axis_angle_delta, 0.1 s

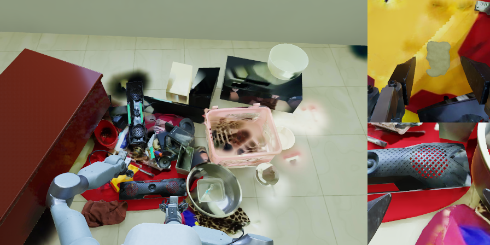R 346 20 133, 65 5 -76, 9 -100 1, 101. L 500 312 29, 14 -3 -99, -21 -98 0, 52. Camera 43 -38 1543, 48 2 -88, 5 -100 1

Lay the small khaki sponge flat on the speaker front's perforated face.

right position: 0.0 0.0 0.0; gripper: 10.1
left position: -0.1 0.0 -0.8; rotation: 0.19 0.67 -0.72 0.3; gripper: 5.2
